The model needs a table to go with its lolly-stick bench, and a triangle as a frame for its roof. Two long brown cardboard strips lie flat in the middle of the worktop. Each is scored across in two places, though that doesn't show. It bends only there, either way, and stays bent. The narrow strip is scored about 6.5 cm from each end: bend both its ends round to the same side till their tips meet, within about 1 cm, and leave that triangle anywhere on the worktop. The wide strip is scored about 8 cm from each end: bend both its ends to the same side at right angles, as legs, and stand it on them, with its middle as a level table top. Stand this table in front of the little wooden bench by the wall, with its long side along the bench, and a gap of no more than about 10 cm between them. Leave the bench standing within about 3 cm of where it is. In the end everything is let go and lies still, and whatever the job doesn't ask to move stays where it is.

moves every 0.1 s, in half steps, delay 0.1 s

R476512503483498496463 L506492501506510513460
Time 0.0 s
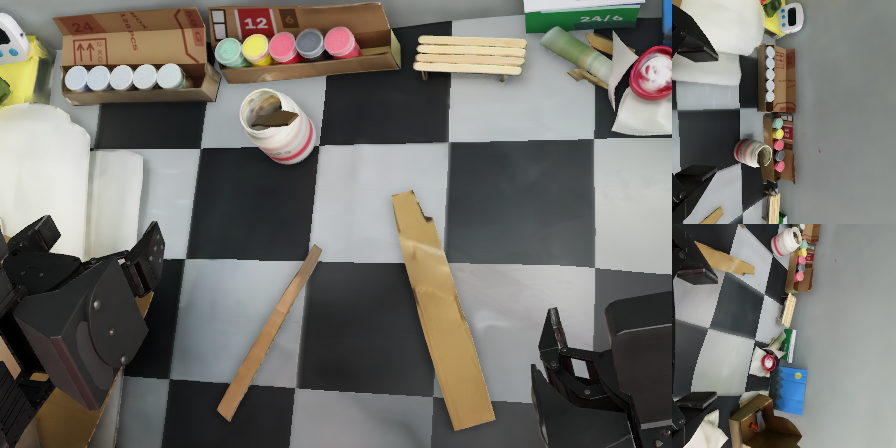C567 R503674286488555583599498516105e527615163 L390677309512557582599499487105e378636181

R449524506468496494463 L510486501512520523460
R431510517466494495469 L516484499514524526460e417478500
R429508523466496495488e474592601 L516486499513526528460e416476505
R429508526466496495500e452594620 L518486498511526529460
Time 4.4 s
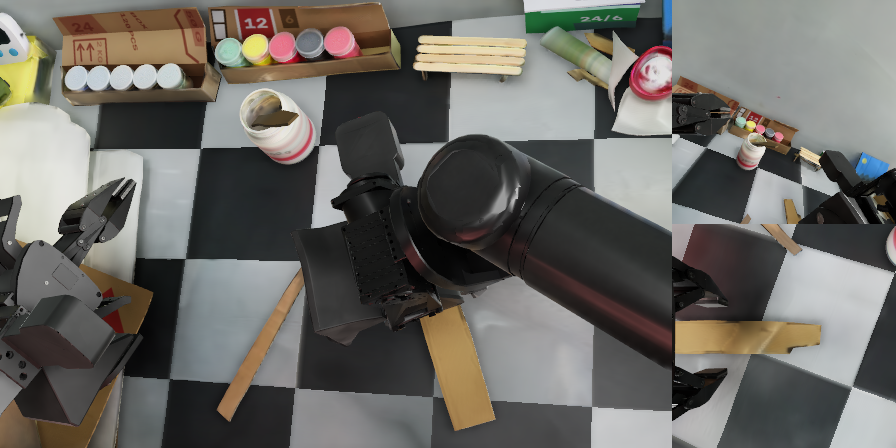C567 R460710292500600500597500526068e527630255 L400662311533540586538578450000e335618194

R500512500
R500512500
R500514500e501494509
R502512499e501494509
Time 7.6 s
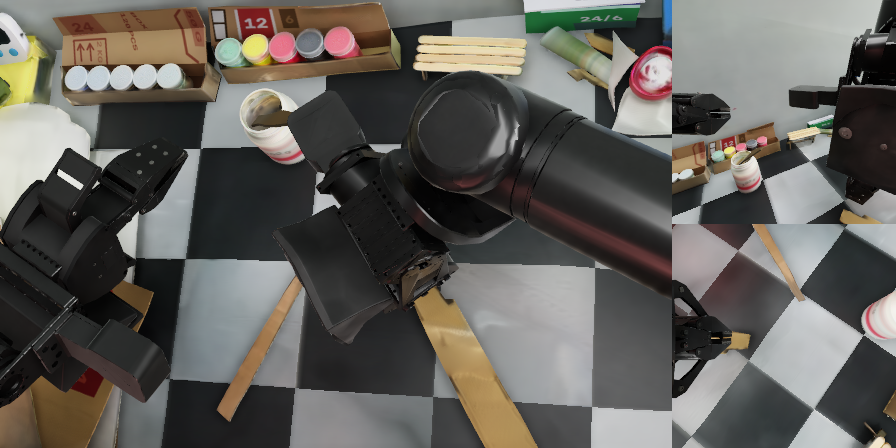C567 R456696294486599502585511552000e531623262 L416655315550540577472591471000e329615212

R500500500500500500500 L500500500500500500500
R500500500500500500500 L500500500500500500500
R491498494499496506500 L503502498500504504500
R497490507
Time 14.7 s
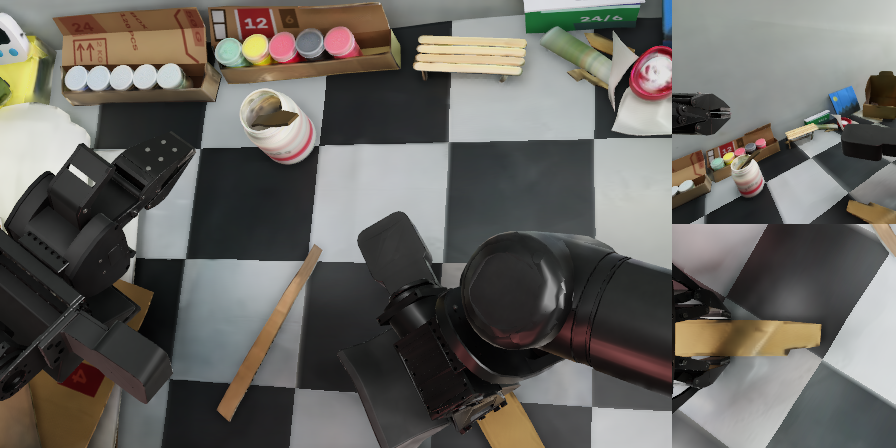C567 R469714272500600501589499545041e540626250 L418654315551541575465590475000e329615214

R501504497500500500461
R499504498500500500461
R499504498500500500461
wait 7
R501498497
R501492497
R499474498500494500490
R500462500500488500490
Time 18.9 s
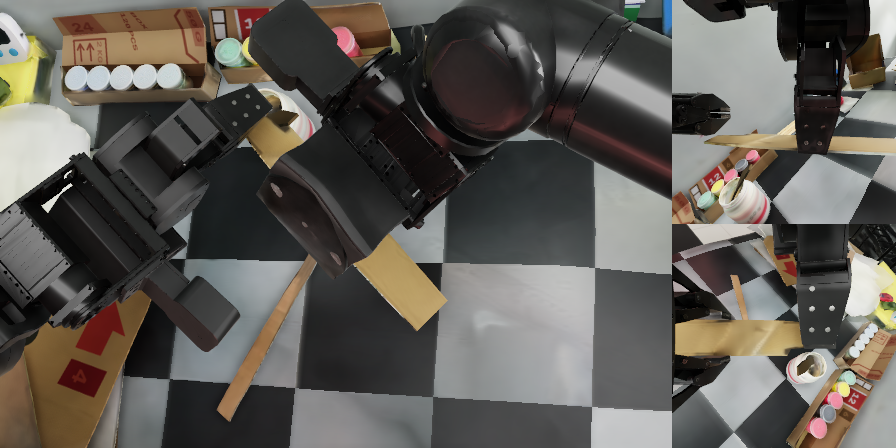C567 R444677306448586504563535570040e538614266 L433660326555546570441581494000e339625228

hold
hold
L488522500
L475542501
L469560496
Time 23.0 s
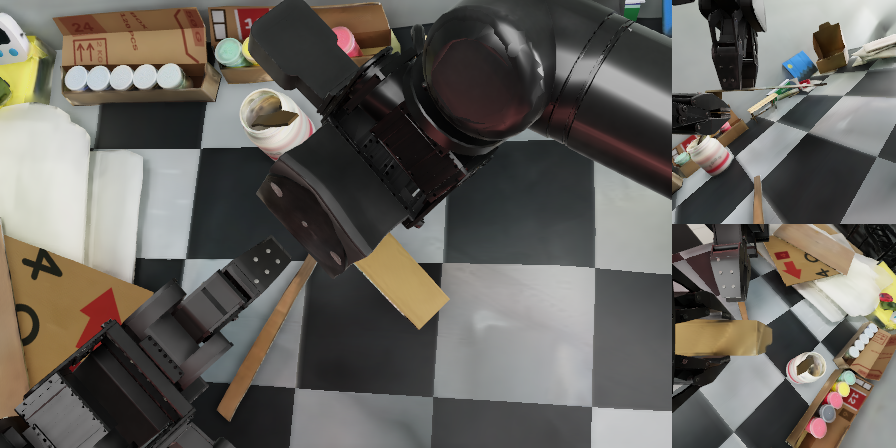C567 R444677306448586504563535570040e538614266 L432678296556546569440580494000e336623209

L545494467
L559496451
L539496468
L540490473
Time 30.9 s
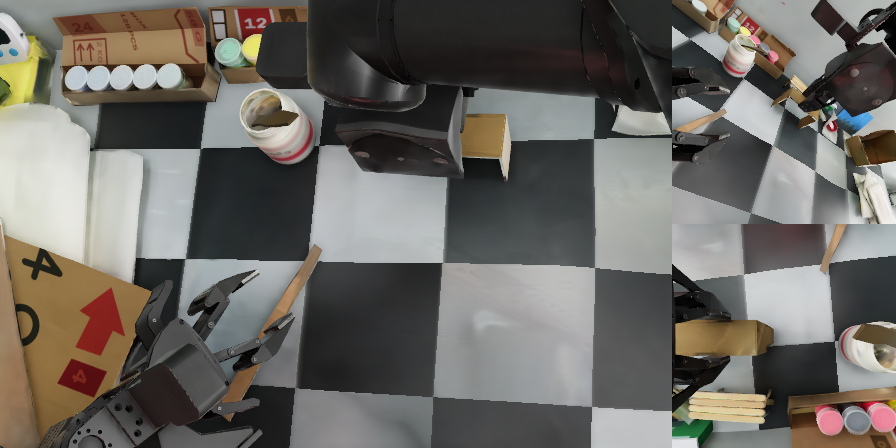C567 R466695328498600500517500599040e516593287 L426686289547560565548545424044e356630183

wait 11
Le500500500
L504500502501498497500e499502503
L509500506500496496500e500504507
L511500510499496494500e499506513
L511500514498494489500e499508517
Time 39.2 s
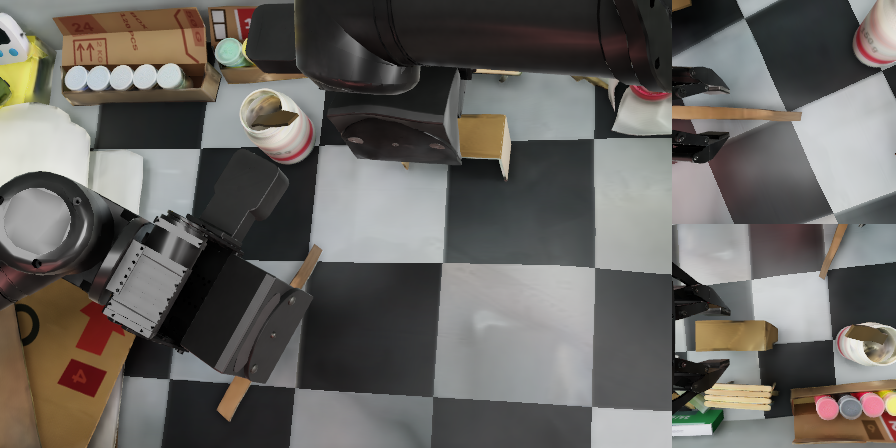C567 R466688328499600500517500599049e519590288 L415708286500600501587501450044e351620257

R496486498 L501516497
R498488501 L498516497
R498494501 L500518496
L501516497
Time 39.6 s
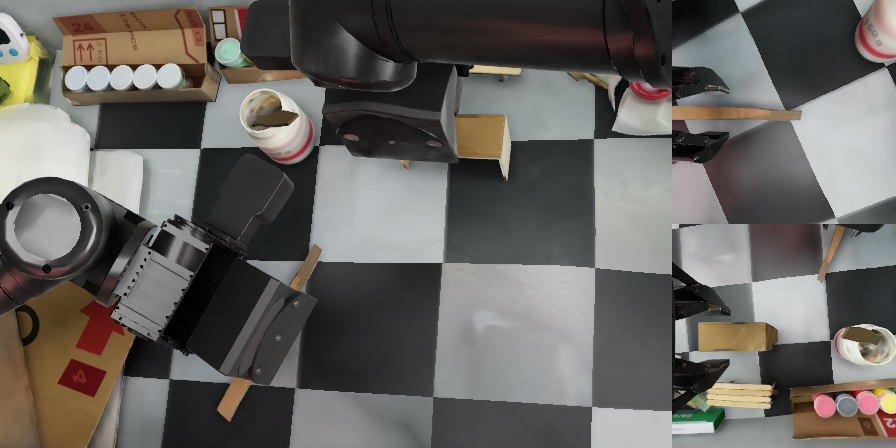C567 R466686328498600500517500599049e520589288 L415710286500600501586501449044e352621257

L501512497
L500510500
L500510500
L502510499
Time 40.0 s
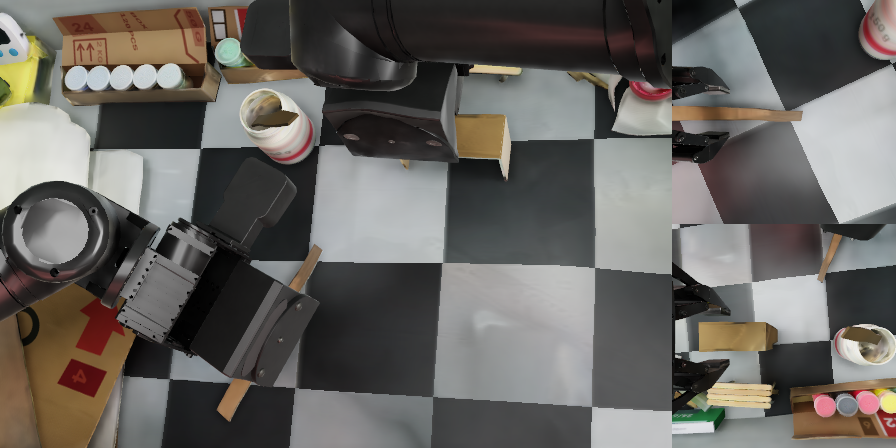C567 R466686328498600500517500599049e520589288 L415712286500600501586501449044e353621257

L502510499
L501508497
L501508497
L501508497
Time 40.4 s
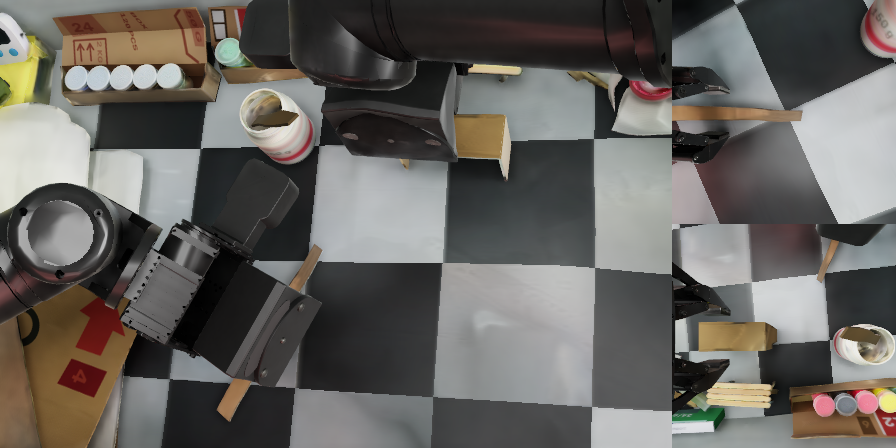C567 R466686328498600500517500599049e520589288 L415713286500600501586501449044e353622257

L502510499
L502510499
L500500500
hold
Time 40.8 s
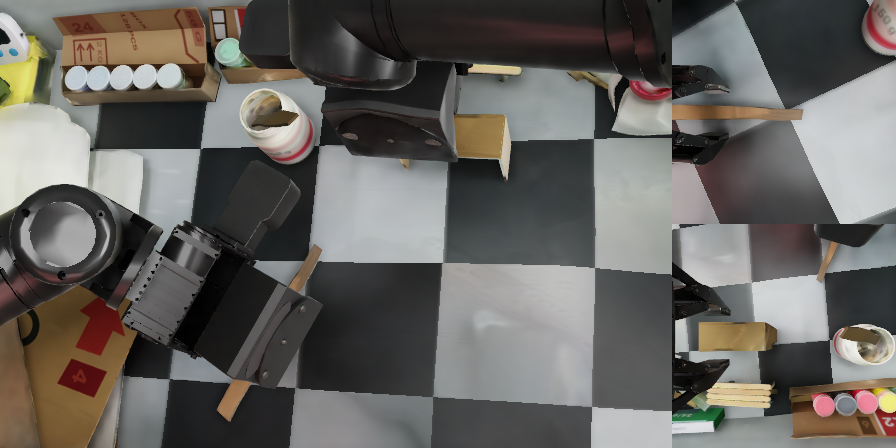C567 R466686328498600500517500599049e520589288 L415714285500600500586500449046e353622257

L500500500
hold
hold
R520488502512490500460 L502500499500500500460
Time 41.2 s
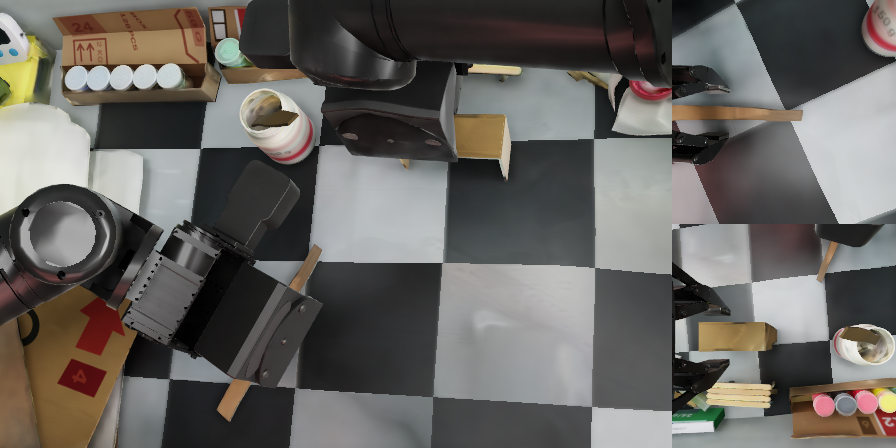C567 R466686328498600500517500599049e521589288 L415714285500600500586501449045e353622257

R537474503522478498460 L502498499500500500460
R548470501526474496463 L504500495499500498465
R546468497527472497483 L502498496499500498484
R538470493527472497500 L499498498500500500484
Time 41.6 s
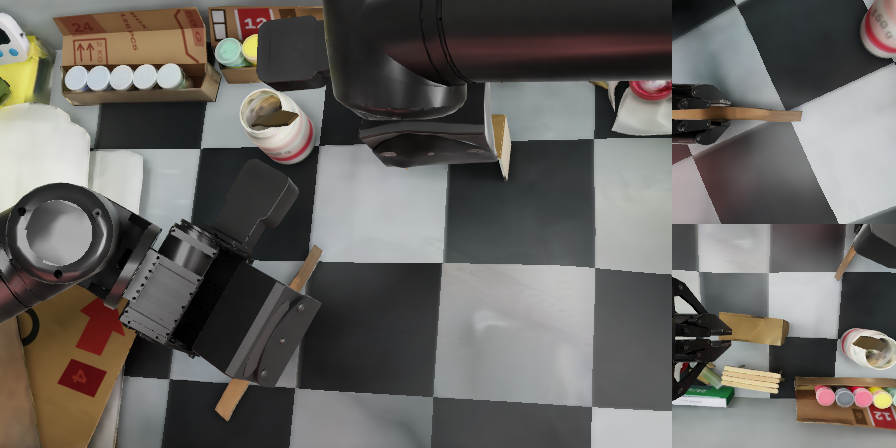C567 R473681329498599515502485599002e530585286 L415713285500600500586500449016e353621257

R529470489527474497500 L499498498500500500484
R512470481527474497500
R505470478527474497500
R491470470524472497500 L500476500500506500490
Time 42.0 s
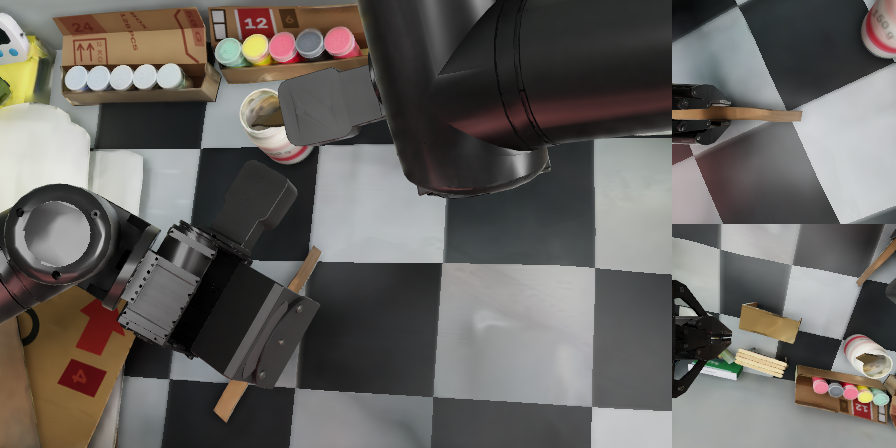C567 R477674327495594534484465592000e540580282 L415713285500600500586500449016e352621257

R482470467524472497500 L500452500500512500490
R472470463527472497500 L511436510503516493490
R470470460526474496500 L521432515503516486490
R468472456524474497500 L535440523505514478490
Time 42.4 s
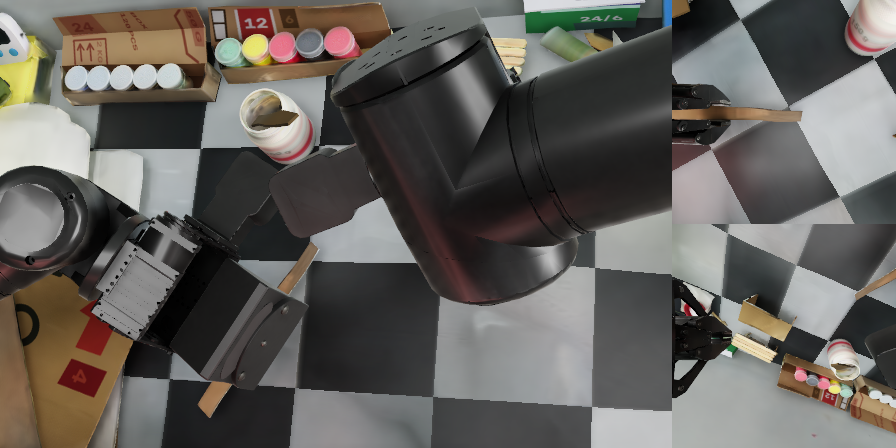C567 R473667322489586551467449579000e543577281 L416703285502600501581498442016e350618258

R463470460525472499500 L546450528508512471490
R466472460524472497500 L547456530508510471490
R466472460526472496500 L547456530507510470490
R468476464526472496500 L545458531507510470490
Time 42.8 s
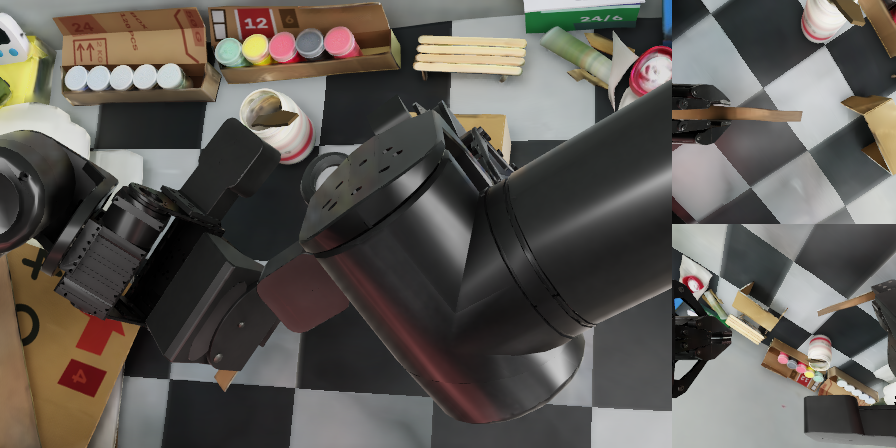C567 R466661315480575563453436560000e539577283 L426693290523597503574485435016e348615259

R466482465524472497500 L543458532508510471490
R467490478526472496500 L547456530508508471490
R469498489526474496500 L547456530507508470490
R486504492514484496500 L526474519506504482490
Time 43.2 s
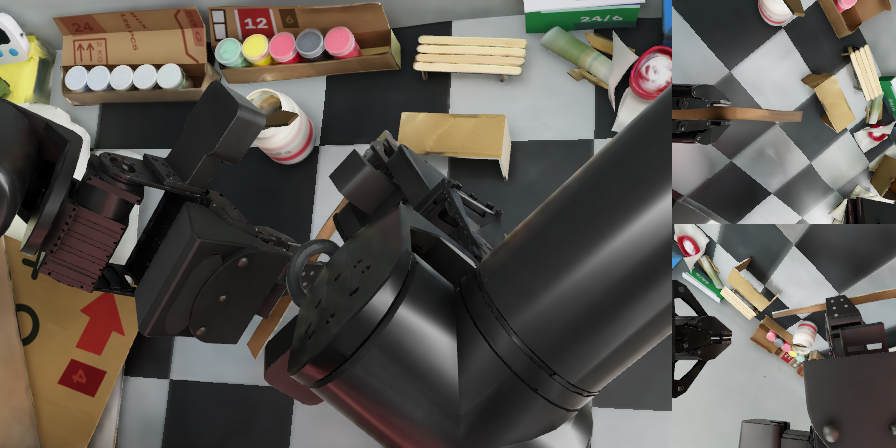C567 R459656310468562572442427537000e533577286 L435685296544590505565472429016e346613259

R490514506512486497500 L521478518505504485490
R483514518516484499500 L528476515506506482490
R487518517515486498500 L526476519506504482490
R493514511510490496500 L516484511503504489490
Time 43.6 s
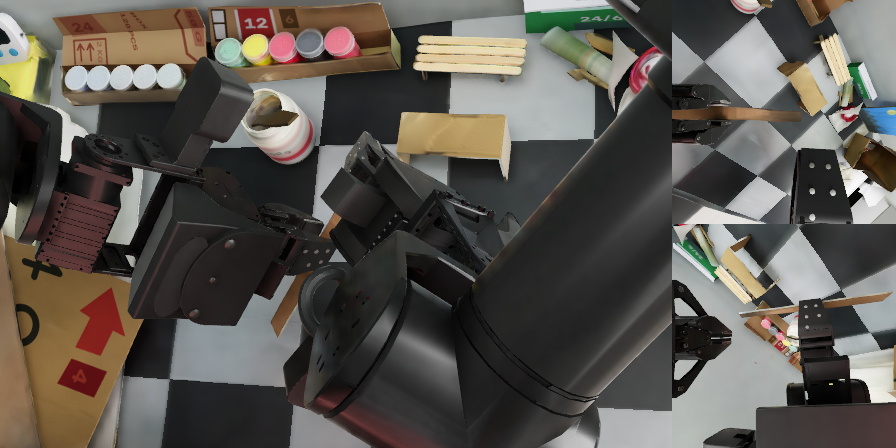C567 R455658312460554574438425522000e528577288 L441680299555583506558467426016e345612259

R494514513508492497500 L504494507
R491512515511492498500 L502498503
R495512515509492499500
R495512510506492499500e483496506
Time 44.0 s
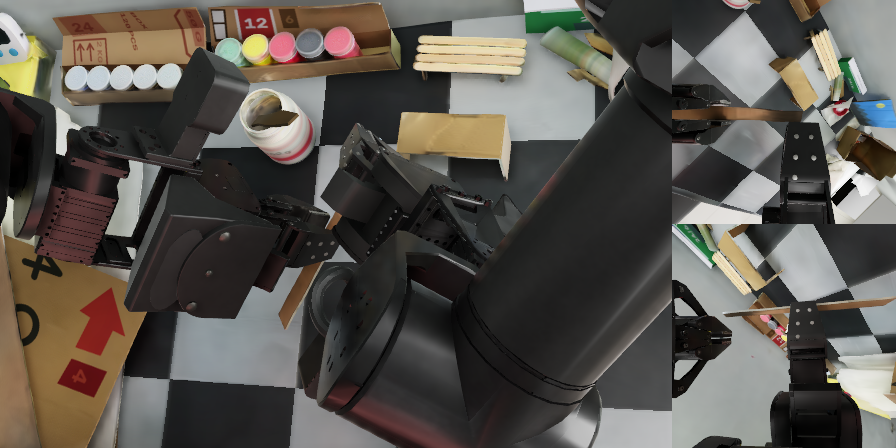C567 R453660314456550575436424513000e525577289 L442679300558581506556465425016e344612259

R497510511506494499500e480496506
R493508511508494497500
R493510511508494497500
R495508510506494499500
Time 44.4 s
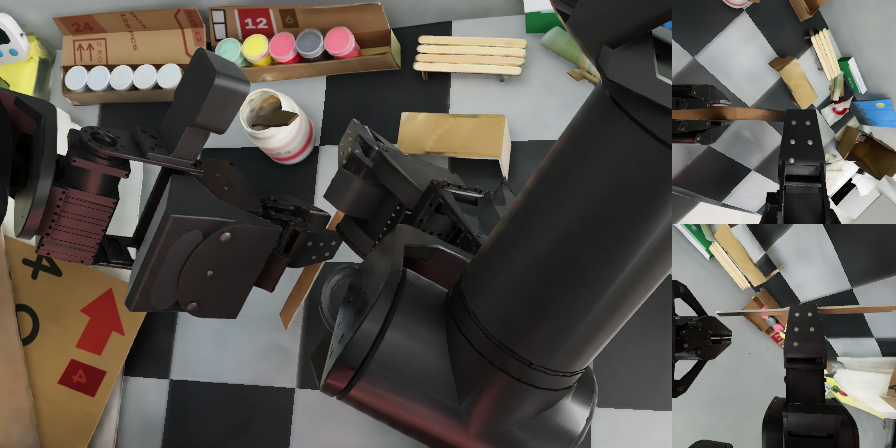C567 R452662316453547575435424507000e522577290 L442678300558581506556465425016e345612259

R499508503
R501504502
hold
hold
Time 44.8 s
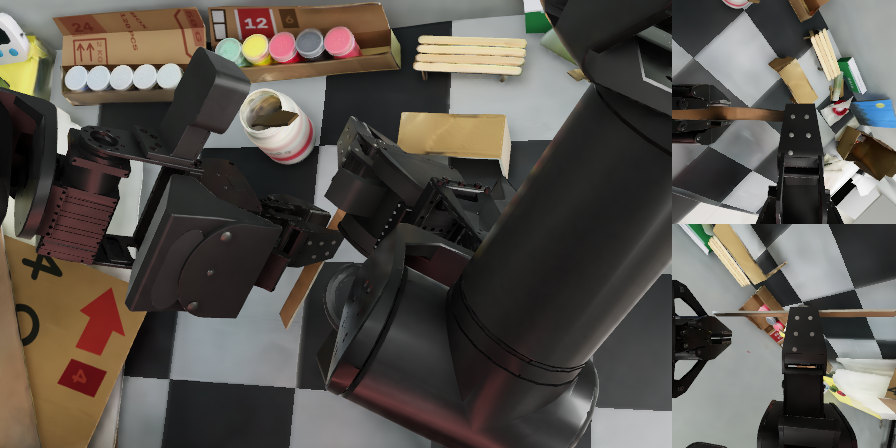C567 R452662317452546575435424504000e521577290 L442679300558581506556465425016e345612259

R515518502
R531536504500502500500
R539552499
R531558493
R520562483
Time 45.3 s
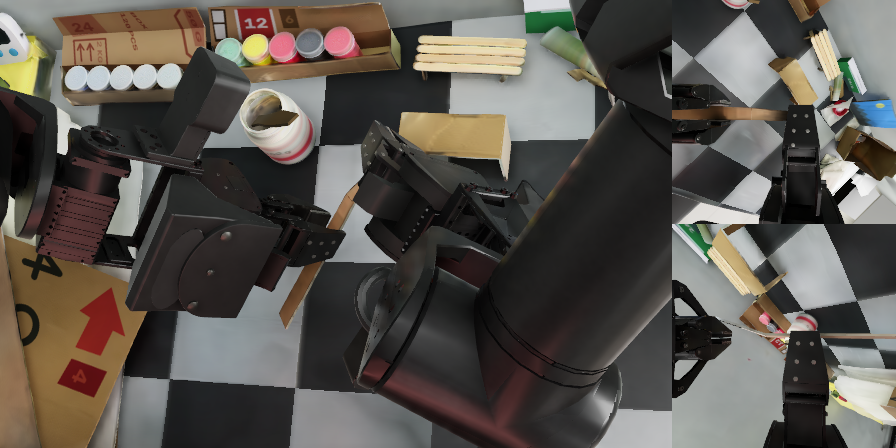C567 R456669317452545576435424504000e523581289 L442679300558581506556466425016e345612259

R511562476
R500556469
R493548469
R492532476
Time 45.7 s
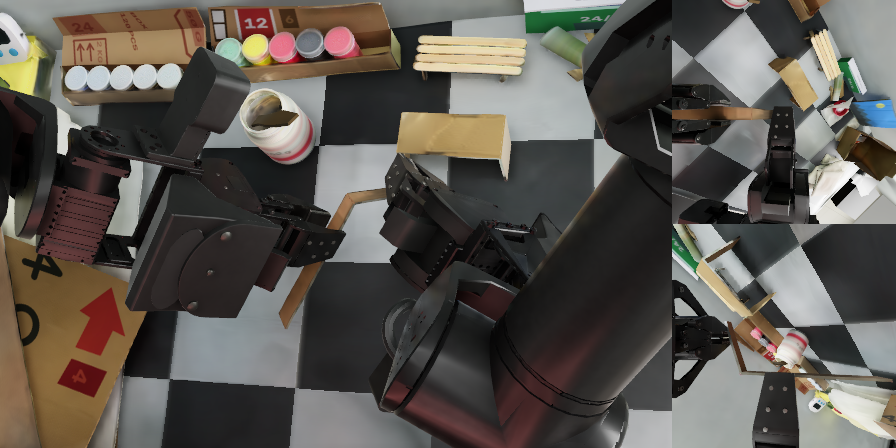C567 R458679313453545576435424505000e523591287 L442679300558581506556466425016e345612259

R491522482
R489518483
R487518482
R492514486
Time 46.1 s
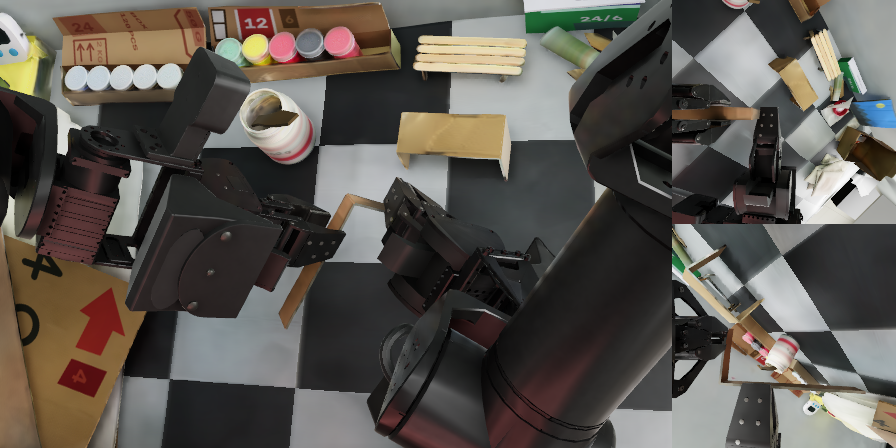C567 R456684310453545576435425505000e521596285 L442679300558581506556466425016e345612259

R491510489
R492508491
R489510490
R491510489
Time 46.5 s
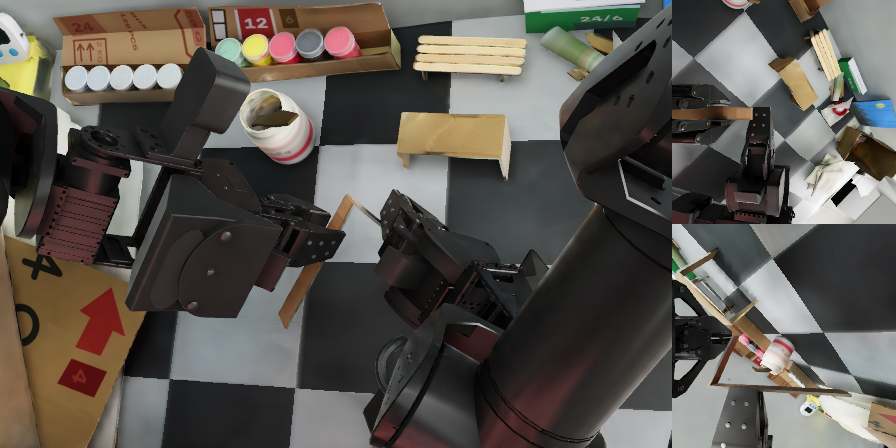C567 R455686308453546576434425505000e520599284 L442679300558581506556466425016e345612259

R490508487
R492506491
R494502494
R497500499
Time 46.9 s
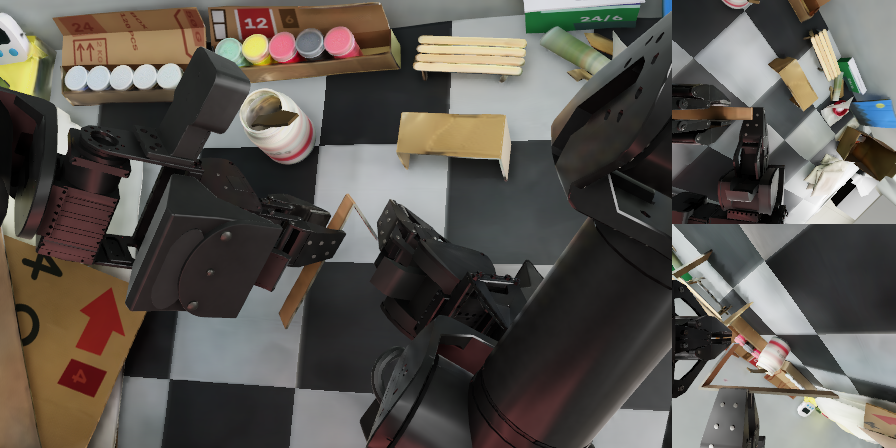C567 R454687307453546576434425505000e518601284 L442679300558581506556466425016e345612259

hold
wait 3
R494500499
R494500499
R495500496
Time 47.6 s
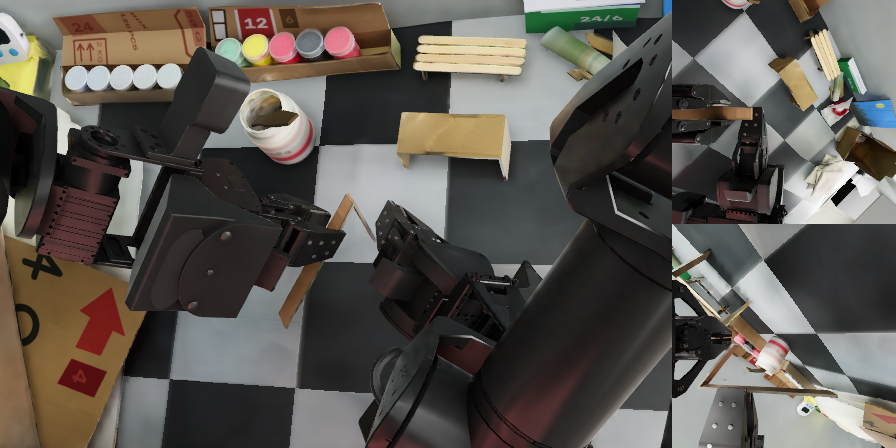C567 R453687306453546575435424505000e518601284 L442679300558581506556466425016e345612259

R496500498
hold
hold
hold
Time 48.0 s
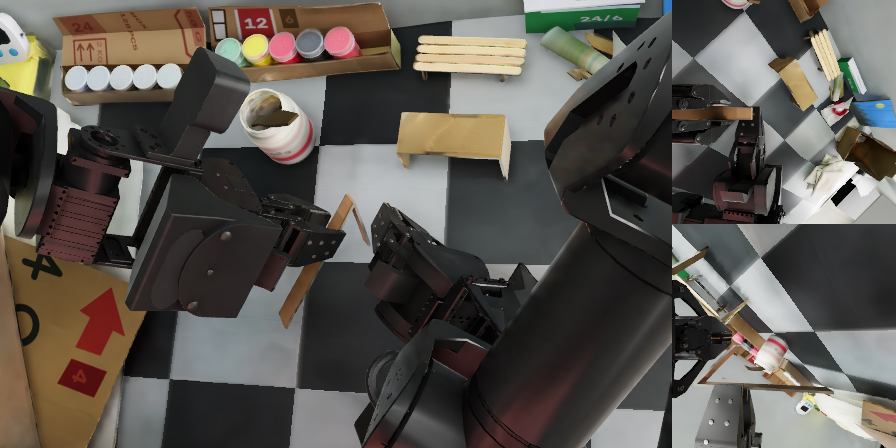C567 R453687306453545575435424505000e518601283 L442679300558581506556466425016e345612259

hold
R512498497
R523498495
R536486475498498504500
R542474455497498507500
R533482463
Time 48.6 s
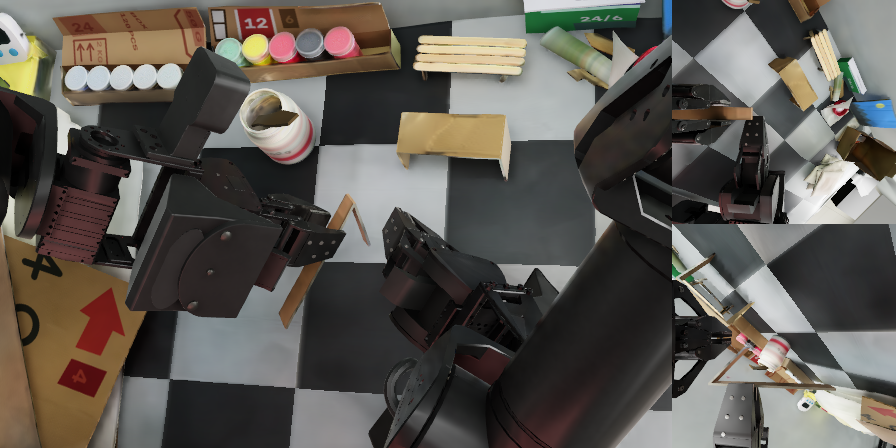C567 R457684303451544575437423504000e522601283 L442679300558581506556466425016e345612259

R494492461495498508500
R463492452496496512500
R454494441494496513500
R446496447494496513500
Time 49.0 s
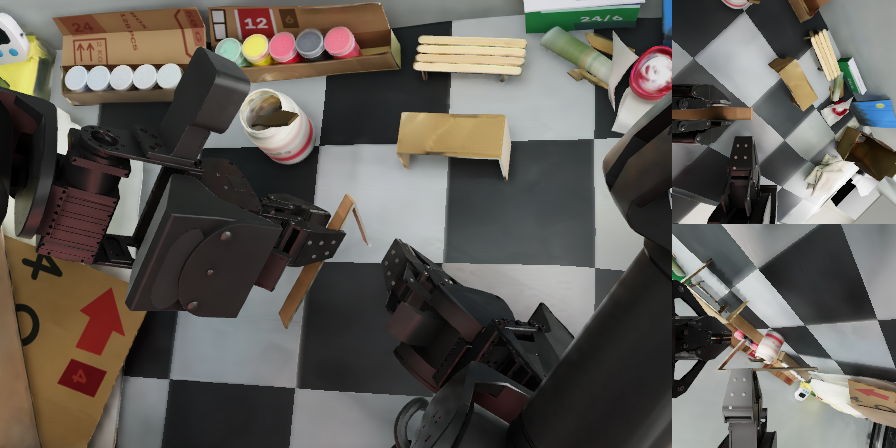C567 R455682295447543573441419505000e524603281 L442679300558581506556466425016e345612259

R441496452495496510500
R436494455497496511500
R454494472500498507500
R448490478498500508500
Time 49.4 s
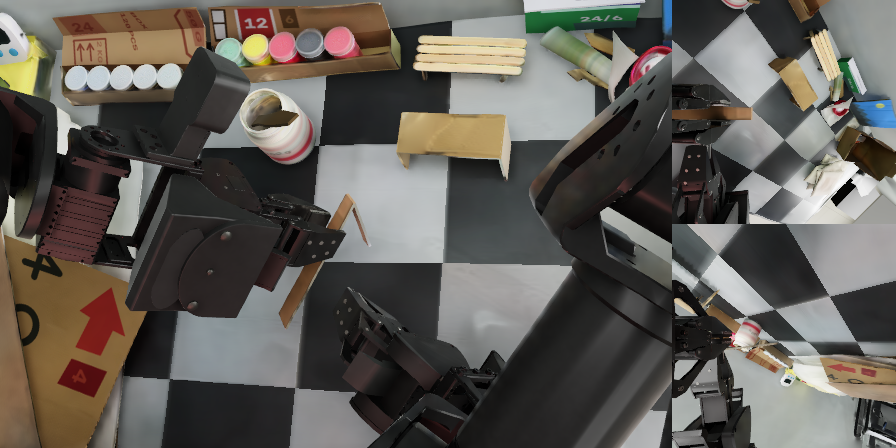C567 R444681285441541569448415506000e516607281 L442679300558581506556466425016e345612259

R440486476496498509500
R434486466496496512500
R455490476498496508500
R454504498
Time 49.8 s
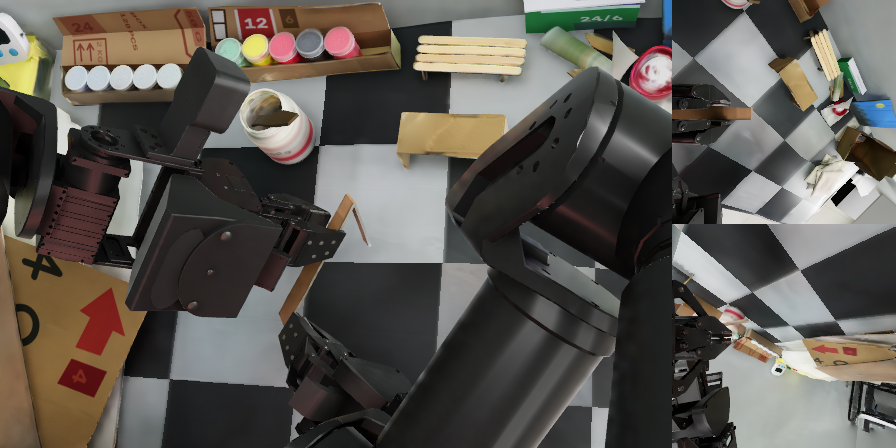C567 R433679280437538567454412507000e506609281 L442679300558581506556466425016e345612259

R443516514
R455510514
R476520522
R486538535
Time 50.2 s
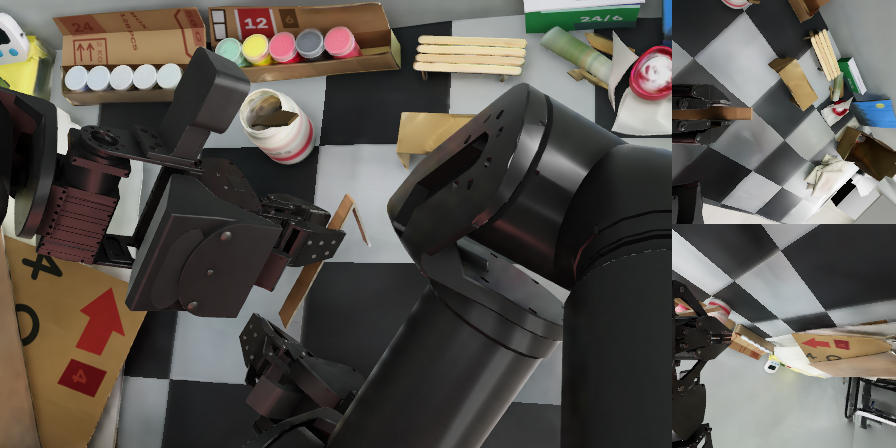C567 R424681281436538567455411507000e499610280 L442679300558581506556466425016e345612259

R514548529505504492500
R538552516507506484500
R553550509504506481500
R560546517504506481500
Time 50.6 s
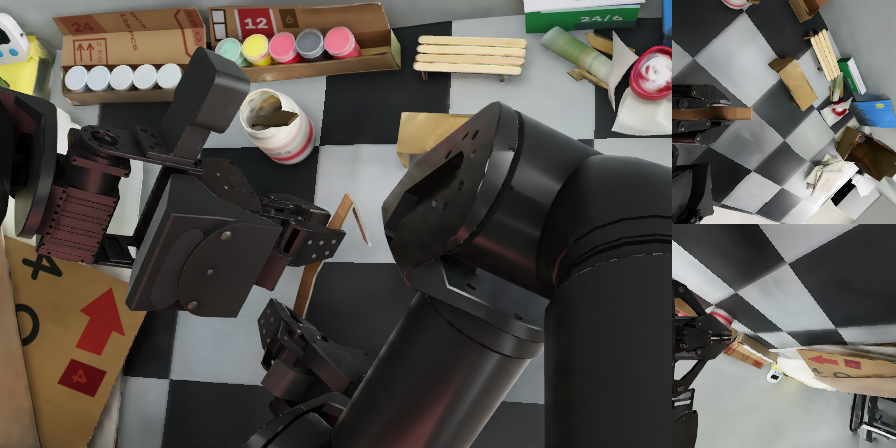C567 R426690286440540569450414506000e497611279 L442679300558581506556466425016e345612259

R562530527506506482500
R557520531506506482500
R539508525504504488500
R532502525504504488500
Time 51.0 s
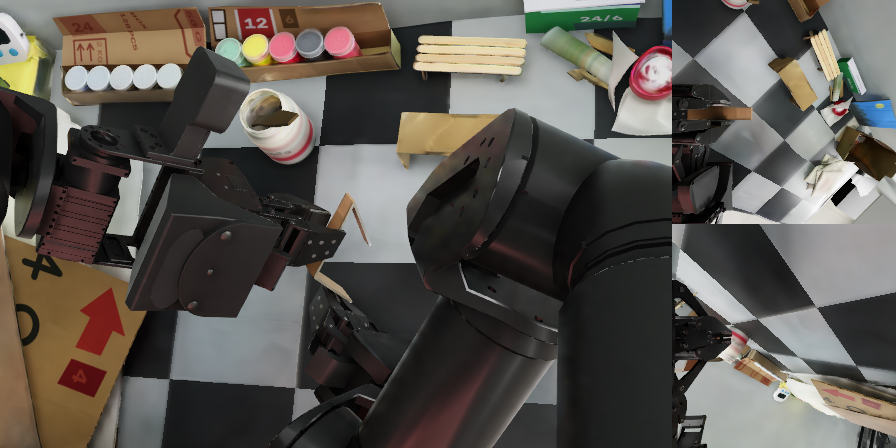C567 R436695290447544573441419505000e499612279 L442679300558581506556466425016e345612259

R532498525504504488500
R529496520504504491500
R523498514502502492500
R517498513
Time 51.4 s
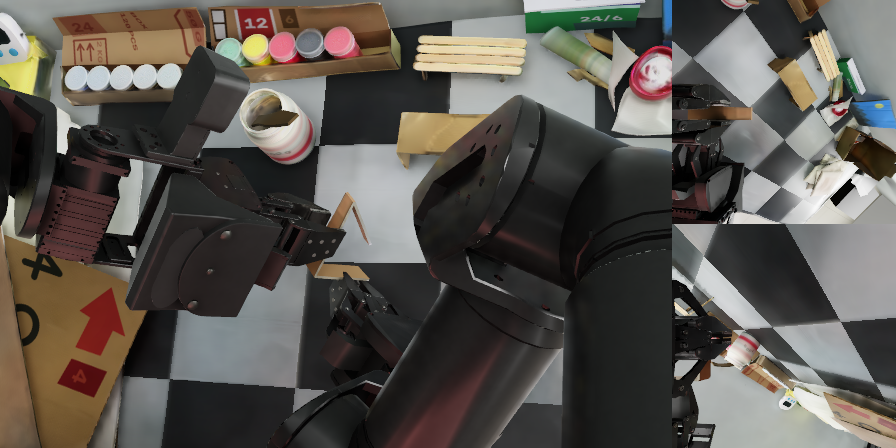C567 R441694294452545575436423505000e500610280 L442678300558581506556466425016e345612259

R516496514
R516496514
R516496514
R516494514
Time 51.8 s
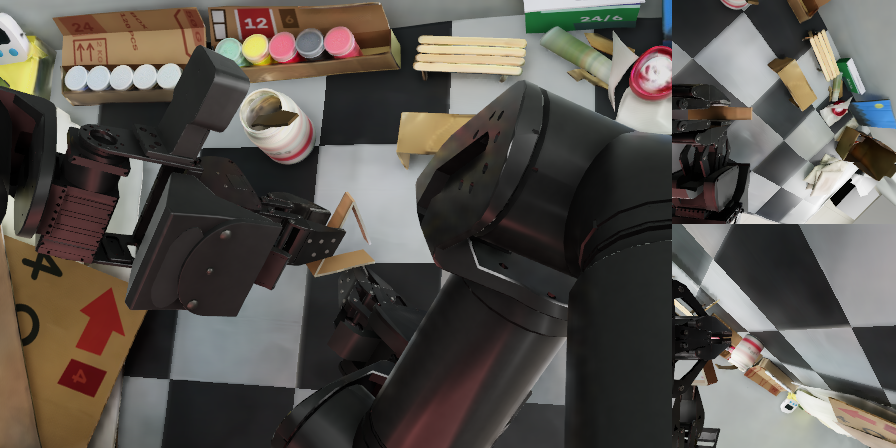C567 R443694296452546575435424505000e501609281 L442678300558581506556466425016e345612259

R515494512e517492504
R511496510
R508500505
R504500502
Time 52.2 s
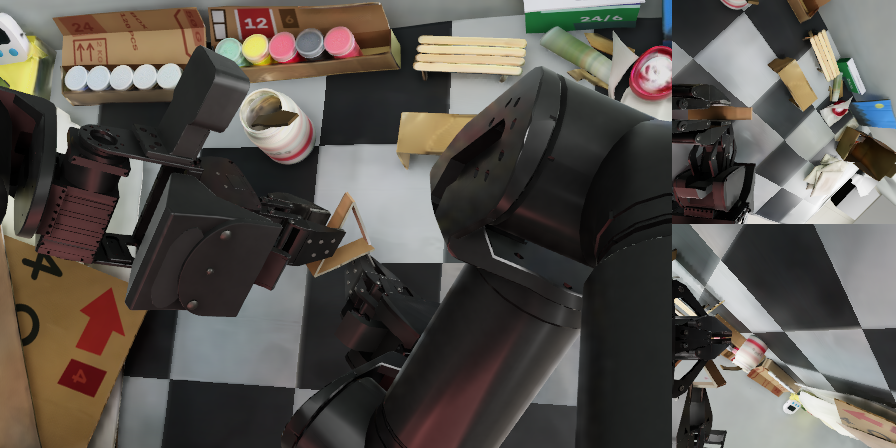C567 R445693297452546575435424505000e503607282 L442678300558581506556466425016e345612259

R504500502
R504500502
R504500502
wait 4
R504502491
R507506481
R525498461
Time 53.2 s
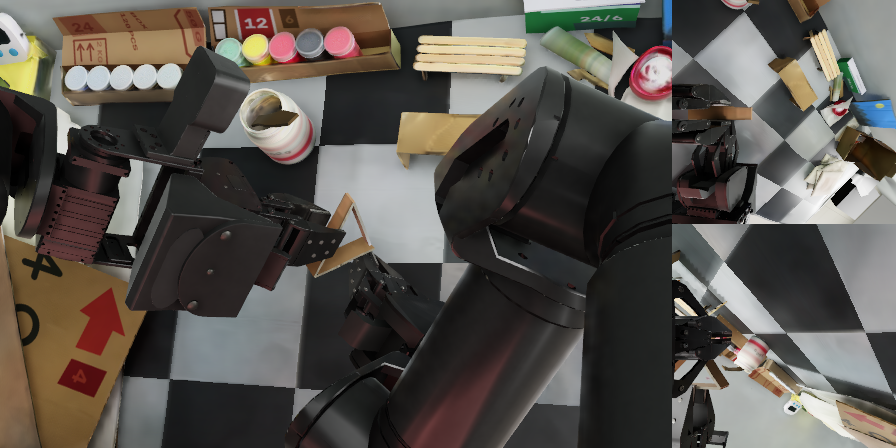C567 R446693297453546576434425504000e504608282 L442679300558581506556466425016e345612259

R540488447
R531490459
R536482489 L491518496515498498490
R551470506 L479538489528496496490
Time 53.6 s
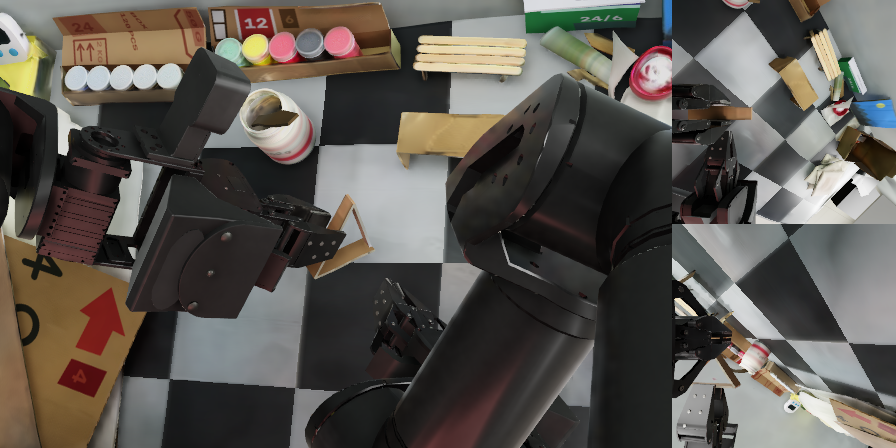C567 R453691290453546575435424505000e506608281 L442679301558581508556467424016e344612258

R545476507 L482536476518498498490
R543476508 L490534473518500496490
R554470511 L484538486530498495490
R544476510e548472505 L483538473518500498490
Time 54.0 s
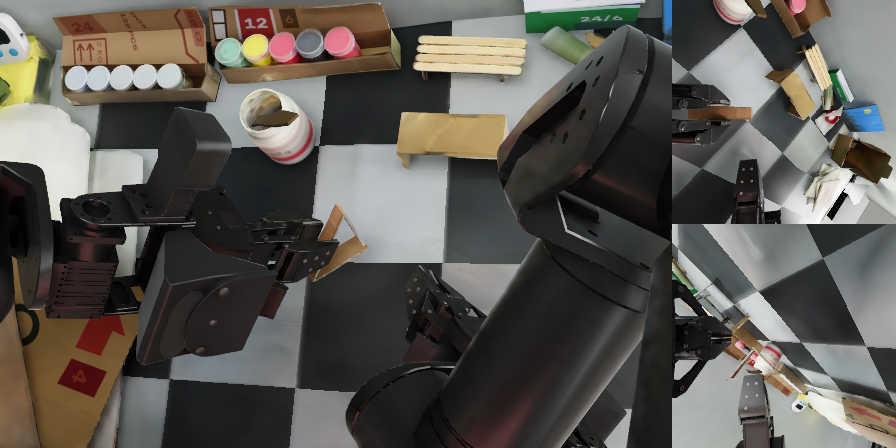C567 R462686291453546575435424505000e514603284 L438686299560576525558481421016e338614248

R544474510e549470503 L489536474518500498490
R549472507 L485536488526498496490
R546478509 L482540476518498498490
R520488506 L485538483513498499490
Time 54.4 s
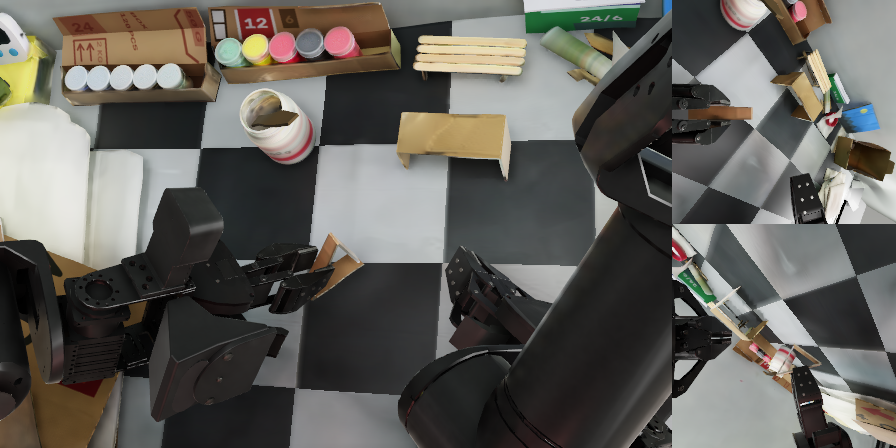C567 R471681294453546575435425505000e522596285 L435693295561570537558492419016e334615240

R504496500 L489534493513498499490
L486538490512498500490
L490530492509498499490
Re511506495 L495518496
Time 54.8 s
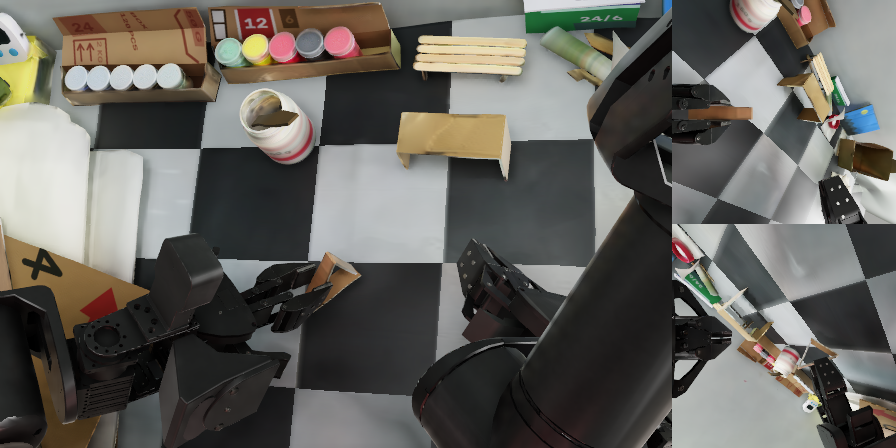C567 R473680294453546575434425505000e523594285 L433700294561566544559499419016e334617235

Re513506494 L499514498
R501502497 L501512502
L500516500
L500516500
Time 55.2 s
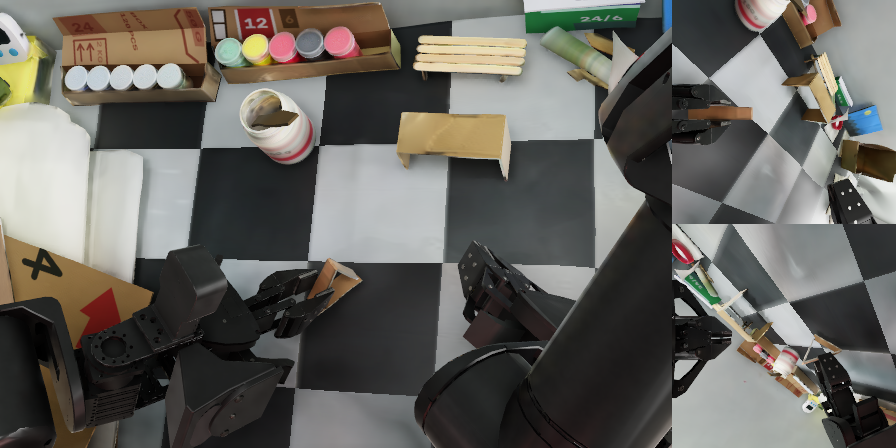C567 R473680294453546575435425505000e525594285 L433703293561565545559500420016e335618235

L500516500
L500514500
L500510500
L500504500
